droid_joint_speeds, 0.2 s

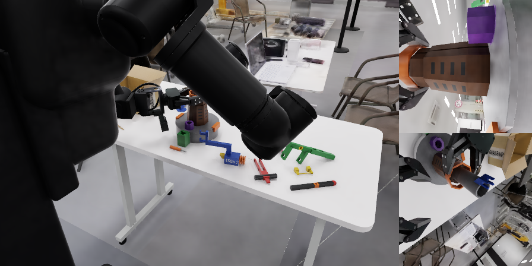R joints -28 -41 50 -125 -12 57 1, 492 -70 215, 73 39 -56, 68 -49 55, 68. L joints 119 150 52 -69 -113 58 -22, 509 36 165, 76 -65 4, 65 76 1, 71. Camera -345 -555 631, 70 48 -52, 56 -83 -1

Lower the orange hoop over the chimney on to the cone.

[0.00, 0.00, 0.00, 0.00, 0.00, 0.00, 0.00, 0.36, 0.06, 0.04, 0.01, 0.09, 0.02, 0.03, 0.04, 0.72]
